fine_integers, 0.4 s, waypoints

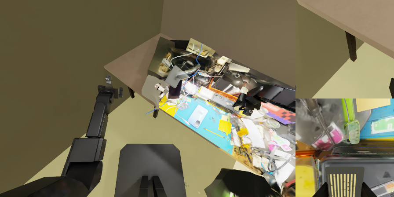R 476 -553 46, 0 0 -100, 60 80 0, 33. L 601 260 78, 83 7 -55, 0 -99 -13, 99. Base. Camera 219 26 597, 50 0 -86, 0 -100 0
47632,-55259,4569,9968,29777,47,3335,60101,25986,7837,-26627,994,-14287,9892,0,0,0

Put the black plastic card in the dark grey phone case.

47701,-55420,4538,9946,29758,72,4390,60101,25986,7837,-26627,994,-14287,9892,-10,6,-5
